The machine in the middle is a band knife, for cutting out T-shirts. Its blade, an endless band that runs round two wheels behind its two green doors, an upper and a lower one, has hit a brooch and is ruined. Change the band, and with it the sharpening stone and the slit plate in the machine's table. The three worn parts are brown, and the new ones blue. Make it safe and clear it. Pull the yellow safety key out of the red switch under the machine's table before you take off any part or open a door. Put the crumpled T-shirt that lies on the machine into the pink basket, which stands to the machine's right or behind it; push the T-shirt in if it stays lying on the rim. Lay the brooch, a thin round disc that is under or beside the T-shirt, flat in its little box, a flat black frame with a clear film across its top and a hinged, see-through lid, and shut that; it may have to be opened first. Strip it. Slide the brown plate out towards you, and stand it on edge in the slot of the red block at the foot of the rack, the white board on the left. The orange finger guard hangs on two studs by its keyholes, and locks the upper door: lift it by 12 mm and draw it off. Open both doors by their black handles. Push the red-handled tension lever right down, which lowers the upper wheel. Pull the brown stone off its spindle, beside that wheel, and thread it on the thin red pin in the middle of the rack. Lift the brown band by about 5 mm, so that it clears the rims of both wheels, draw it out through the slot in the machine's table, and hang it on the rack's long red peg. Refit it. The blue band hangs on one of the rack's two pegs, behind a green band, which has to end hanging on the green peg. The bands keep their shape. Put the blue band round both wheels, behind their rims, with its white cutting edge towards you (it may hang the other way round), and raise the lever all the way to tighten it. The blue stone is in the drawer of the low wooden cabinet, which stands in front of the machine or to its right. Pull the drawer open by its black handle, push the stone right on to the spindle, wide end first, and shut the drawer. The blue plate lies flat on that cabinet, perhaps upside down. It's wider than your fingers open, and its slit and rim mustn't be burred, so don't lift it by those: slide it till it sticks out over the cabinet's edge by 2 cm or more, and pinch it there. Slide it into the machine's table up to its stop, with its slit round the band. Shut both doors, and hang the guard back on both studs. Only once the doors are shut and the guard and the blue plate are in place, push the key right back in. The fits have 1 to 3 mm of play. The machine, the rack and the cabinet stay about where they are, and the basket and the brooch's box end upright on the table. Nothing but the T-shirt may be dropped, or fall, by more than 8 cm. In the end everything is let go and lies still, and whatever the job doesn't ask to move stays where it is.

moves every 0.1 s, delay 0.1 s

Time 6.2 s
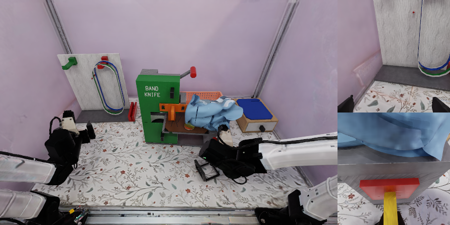C540 R545636354509559580600496493011 L398620380471506595596506529094

R499496496
R498496490
R498496484
R498496481
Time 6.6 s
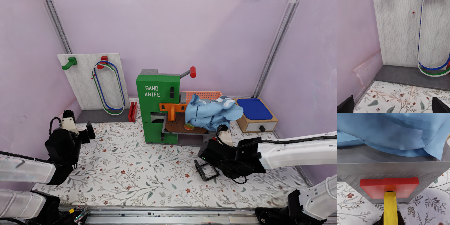C540 R545636353510559580600494492011 L398620380471506595596506529094

R498496477
R498496474502501502490
R502498469500502502490
R507500466499504502490
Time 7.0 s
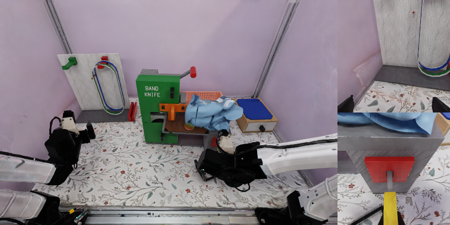C540 R545636348510559580599493493011 L398620380471506595596506529094

R522509467493506501490
R537518469488508499490
R545524472485508498490
R549531469481507500490
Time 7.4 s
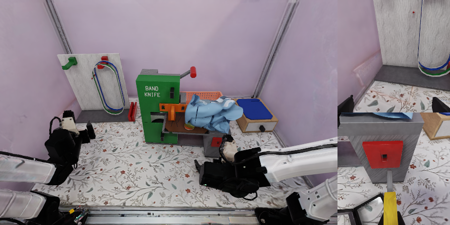C540 R546635340511560579599496490011 L398620380471506595596506529094

R550537467479505501490
R547540467478505501490
R536533473481504501490
R528534475483503500490
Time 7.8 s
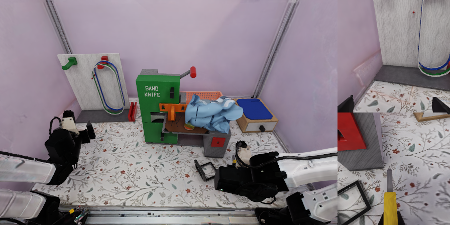C540 R557640334512568572599497487011 L398620380471506595596506529094

R524535478484502500490
R524537478485502500490
R519530481487502501490
R511527485490501502490
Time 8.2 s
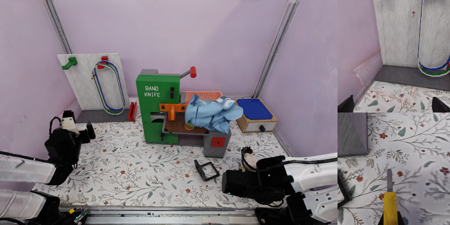C540 R564647330514575564599495485011 L398620380471506595596506529094

R507526488492501501490
R507527489493501500490
R507526489493501500490
R507523489493501500490
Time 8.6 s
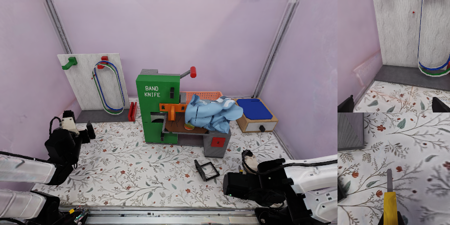C540 R564651329512577563599496485011 L398620380471506595596506529094

R508522489493501500490
R508523489493501499490
R509524489493501499490
R510522489493501499490
